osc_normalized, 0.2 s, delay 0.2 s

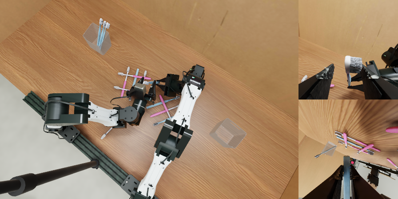R 444 1 101, -18 81 -55, -80 -45 -40, 10. L 393 23 192, 95 31 4, 29 -92 25, 54. Camera 170 -147 946, 21 15 -97, 62 -79 1

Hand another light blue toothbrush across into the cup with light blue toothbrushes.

[0.005, -0.002, 0.007, -0.010, -0.003, 0.000, 1.00, -0.013, 0.002, -0.010, 0.000, 0.000, 0.000, -0.11]
